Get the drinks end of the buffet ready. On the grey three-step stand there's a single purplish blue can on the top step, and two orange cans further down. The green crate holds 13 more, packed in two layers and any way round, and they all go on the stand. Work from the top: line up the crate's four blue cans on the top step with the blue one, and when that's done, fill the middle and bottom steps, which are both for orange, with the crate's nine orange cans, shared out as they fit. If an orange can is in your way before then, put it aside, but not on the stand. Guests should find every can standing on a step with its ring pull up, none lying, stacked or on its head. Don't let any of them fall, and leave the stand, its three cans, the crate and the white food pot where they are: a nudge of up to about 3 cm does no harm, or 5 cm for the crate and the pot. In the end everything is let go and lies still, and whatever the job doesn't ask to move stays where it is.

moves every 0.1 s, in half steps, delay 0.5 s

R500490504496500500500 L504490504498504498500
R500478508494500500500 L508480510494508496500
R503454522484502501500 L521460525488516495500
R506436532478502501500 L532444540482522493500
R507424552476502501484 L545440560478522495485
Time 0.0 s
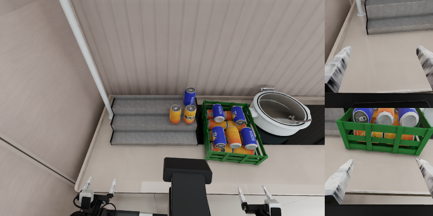C548 R592673291501517599600496500101 L429671299506514599600505493101

R503422564474500503484 L558446571474526497485
R506428578474502503491 L550454586474510501491
R506428586478502503500 L563458593478508503500
R509436594480502501500 L603460593482516503500
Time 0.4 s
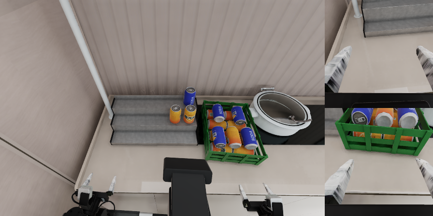C548 R592668293502524597600496499101 L431666302511517598599502489101

R509438602482502501500 L615458601486512505500
R509442608484502501500 L619468594490504506500
R507444610488502501500 L611472591494490508500
R507448612490504500500 L612476575500486508500
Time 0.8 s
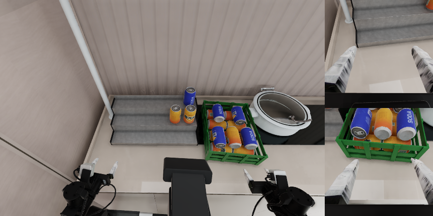C548 R593654306502540592600499498086 L437653314518526595598498482086

R507452612492502500500 L609480563502484506500
R505460606494500500500 L590494540500490506500
R505466598494500500500 L569502525500494504500
R503478570 L539506512
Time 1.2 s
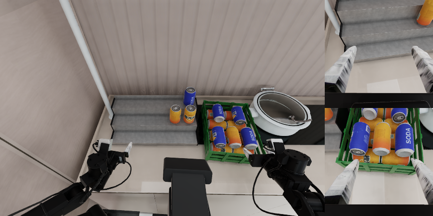C548 R595643325503551586600499497086 L452642332516529594599497484086

R500484548 L518504505
R499494520 L506502502
R498494508
hold
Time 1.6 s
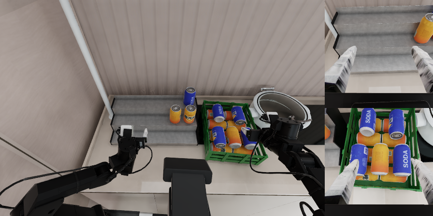C548 R597636343504555583600500495086 L466636342504526596600500495086

hold
hold
hold
hold
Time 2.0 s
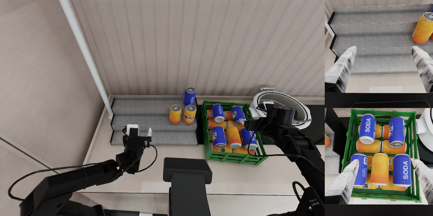C548 R597633353504557582600500495086 L470637343503526596600501497086

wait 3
R499508514496502502500
R495518528492500504500
R489548561484500507500
R486572583477500511500
R481590599475500513500
R479592603477500513500
R473592601481500513500
R473590601485500515500
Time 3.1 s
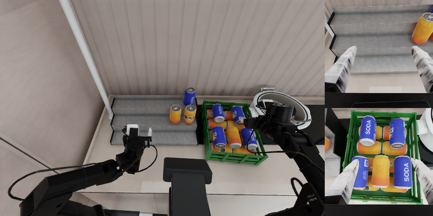C548 R597633355504558582600501494086 L471637343503526596600501497086

R473584593489500515500
R476576587493502512500
R479554563498502508500
R484536543500500506500
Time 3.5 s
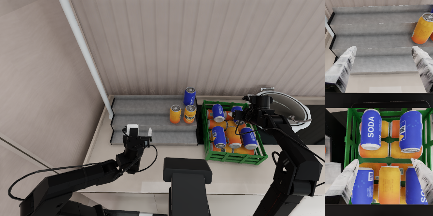C548 R594650375499570571599509492086 L471637343503526596600501497086

R491516518
R496500508
hold
hold
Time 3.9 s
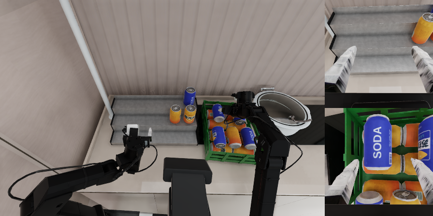C548 R590665392494575566598517490086 L471637343503526596600501497086

hold
hold
hold
R496508500 L514500507500504492500
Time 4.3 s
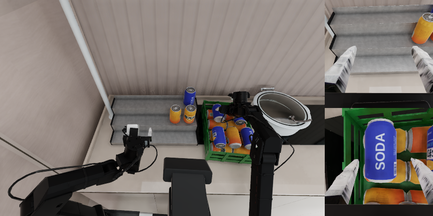C548 R588669396492575566598519490086 L471637343503526596600501497086

R494516500 L531498515497508484500
R488536499500498502500 L564498533494512466500
R482552497 L588498548492516452500
R484560495 L607500559489520444500
R486562495500498500500 L615506564487522443500
R492546496 L617508568485524441500
R496532496 L617512568483524441500
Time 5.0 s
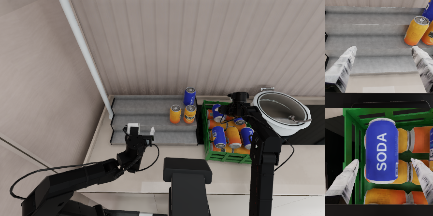C548 R587670396491574567598520490086 L475635344511526596599490492086

R498512500500500500460 L615514568481526443500
R500504500500500500460 L615516566481530443500
R502502500500502500460 L603520563483528449500
R502502500500502498460 L595524557486526455500
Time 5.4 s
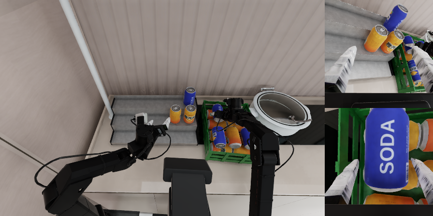C548 R584681396490573567597521492086 L496631353537521590582448478086

R502472500502500500460 L568530545489518473500
R500444498504500500460 L546532536493510486500
R494412496508496498490 L521526523496504494500
R488384499516490495490 L507516512
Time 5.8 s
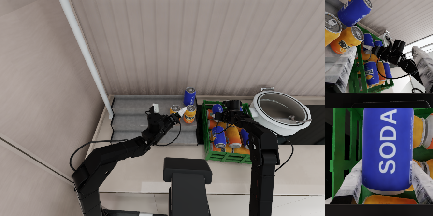C548 R584683396489573567597521492066 L519628363563507577544415472086

R457368484527468489490 L500510506
R432372469533452482490 L498504504
R412380454537442480490 L498502504
R408386452541442478490 L498502504
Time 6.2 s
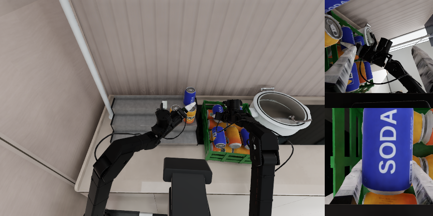C548 R584682394490576564597521491066 L531630369572498569523406473086

R409388450545444480490
R407388448547446482490
R418394452545452484490
R426402454543458486490
